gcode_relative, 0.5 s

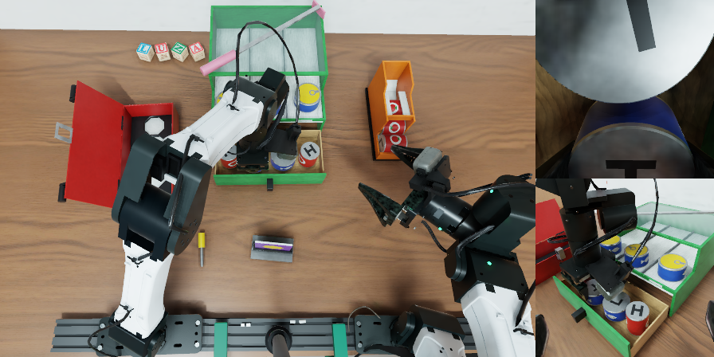R 276 -168 236, 66 73 -20, 74 -67 0, 94. L 377 56 36, -1 1 -100, -100 -3 1, 60. Camera 72 39 785, 32 -2 -95, 0 -100 3

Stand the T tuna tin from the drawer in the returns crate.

T1 G91 G1 X0.0 Y0.0 Z0.0 A0.0 B0.0 C0.0 S93.5
T2 G91 G1 X3.6 Y48.5 Z119.2 A-2.2 B-7.4 C-0.5 S18.4
